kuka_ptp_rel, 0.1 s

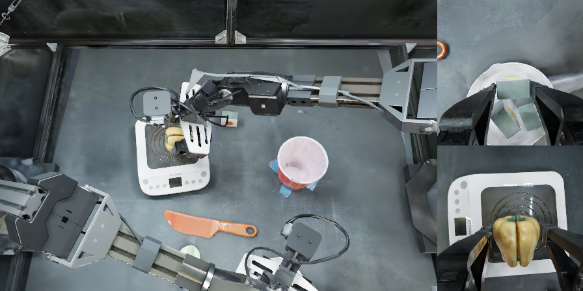R joints -18 34 -11 21 37 -38, 132 120 72, -6 55 -83, 99 13 1, 52. L joints -20 49 -36 -158 -71 91, -140 -100 39, 28 -25 -93, -49 -87 8, 36. Camera -200 22 823, 39 0 -92, 1 -100 0

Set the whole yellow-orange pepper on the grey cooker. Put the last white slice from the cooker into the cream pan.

R: PTP_REL {A1 0.00, A2 0.01, A3 0.04, A4 0.03, A5 -0.06, A6 -0.04}
R: GRIP(45.4)
L: GRIP(28.9)
